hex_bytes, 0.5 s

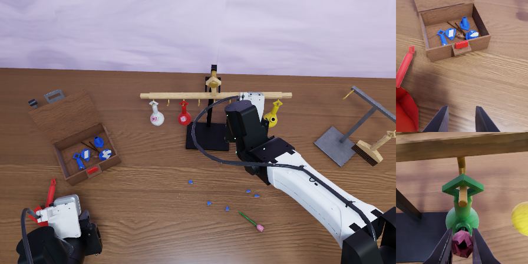R 138 669 404, 9 61 79, 100 -4 -9, 16. L -250 664 139, -16 62 77, 98 -1 21, 25. Camera 849, 2 88 47, 100 -2 0

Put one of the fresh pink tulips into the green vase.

7FC8087F68027FA80DB03800800800800800800BBB
